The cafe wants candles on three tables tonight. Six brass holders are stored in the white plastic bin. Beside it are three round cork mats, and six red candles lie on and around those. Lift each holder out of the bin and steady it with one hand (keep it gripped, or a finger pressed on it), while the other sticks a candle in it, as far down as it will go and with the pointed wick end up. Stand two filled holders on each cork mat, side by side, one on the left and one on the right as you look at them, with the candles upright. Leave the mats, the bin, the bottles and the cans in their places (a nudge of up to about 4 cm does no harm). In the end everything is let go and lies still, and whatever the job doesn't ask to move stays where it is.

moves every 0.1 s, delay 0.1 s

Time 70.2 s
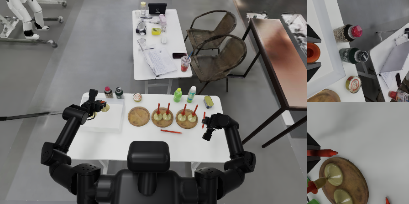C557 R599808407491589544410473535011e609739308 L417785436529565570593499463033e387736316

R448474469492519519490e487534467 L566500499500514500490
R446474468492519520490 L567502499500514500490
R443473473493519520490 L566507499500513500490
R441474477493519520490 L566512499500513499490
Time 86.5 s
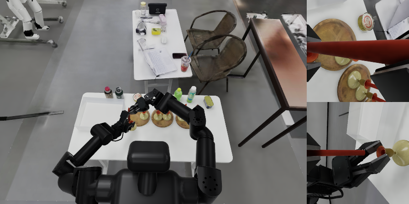C557 R466765403418550472532500405011e560714350 L467802406540565565585499448033e395754304

hold
hold
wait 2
R502501501501500497490
R505503501502500493490
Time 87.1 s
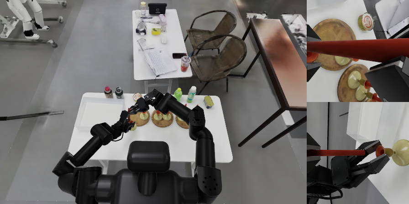C557 R466766404418550472532499405011e559714350 L467802406540565565585499448033e395754304

R504505501502500495490
R502505502
R502509501
R501510500
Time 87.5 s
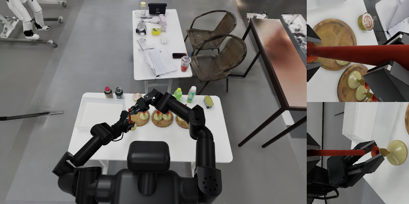C557 R467768404420554473532500405011e560713350 L467802406540565565585499448033e395754304

R501511500500504499490
R501511500500508499490
R502510498500509499490
R502510498500508500490
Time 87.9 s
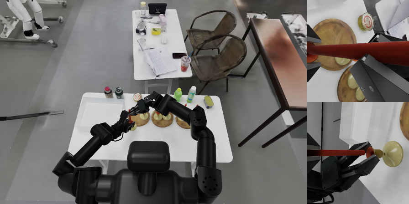C557 R466771404419555479525500403011e562714350 L467802406540565565585499448033e395754304

R502510498500507500490
R502511498499507500490
R501510498499503500490
R501510498
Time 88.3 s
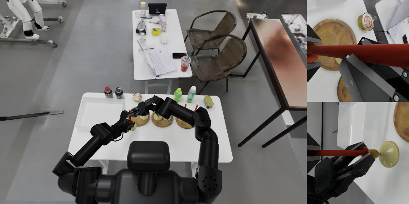C557 R467775404417554487515500401011e566715349 L467802406540565565585499448033e395754304

R501507500
R501503500
R501502500
R501502500
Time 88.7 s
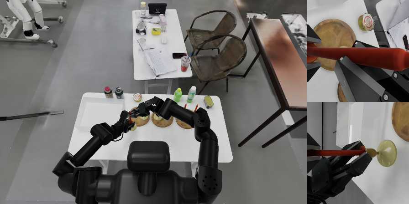C557 R467776404417554487515500401011e566716349 L467803406540565565586499448033e395754304

R501502499
hold
R501501500500500499520
R500501500500500499520
R500500500500500500517
R500499500500500500505
hold
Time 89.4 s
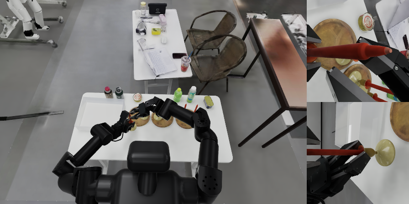C557 R467777404417555487515499401030e567716349 L467802406540565565586499448033e396754304

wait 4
R515500502500502500500 L500501512500498500490
R529500504500503500500 L500502524500496500490
R543506497500514500500 L499504540501492500490
R546510486500523500500 L500505549501488500490
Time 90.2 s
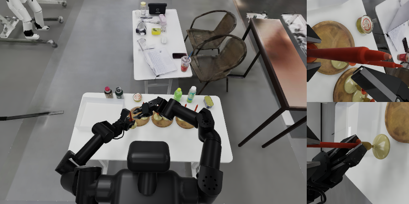C557 R474777405417555492509500400030e574716347 L467803412537565567588499452033e400755308

R549514474499524500500 L502505552500488499490
R547516471499524500500 L503504552500488499490
R547517470498524500500 L501510540500488500490
R547517469498524500500 L502515525500488500490
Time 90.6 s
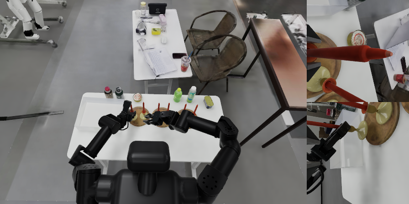C557 R495782397421554527469501405030e601716333 L467807433523564573595500470033e414757319

R547517470498525501500 L501519511500490500490
R547519469498525501500 L501517503500493499490
R547518470498525501500 L500514500499497499490
R546519469498525500500 L499514498
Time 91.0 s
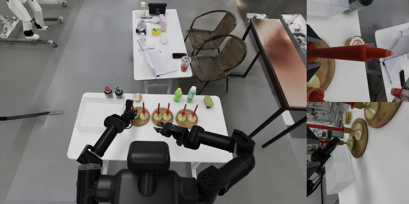C557 R515788387436554554436501423030e615718317 L467813436516564575598499480033e421758321

R544517471498525500500e519509460 L498507500500499501517
R540517471498525501500e515510464 L499504499500500501517
R534514476498523501500 L499503499499500500514
R528514478498520501500 L499503499
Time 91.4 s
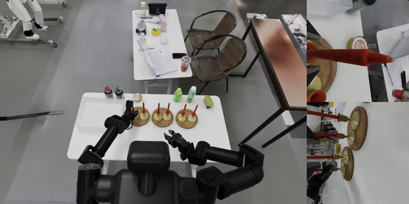C557 R532793378459554574413501451030e621720304 L467814436516564575598499480048e421759320

R515509487499511501500 L496499484
R504506492498503500500 L493495471
R500501498 L489494457
L488493450
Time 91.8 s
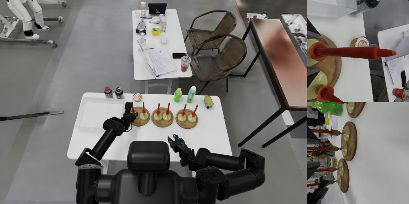C557 R536795374466555577408500460030e622722301 L466811427516564575598499480048e416761313

L490493455
L491495462
L494498479
L497502492
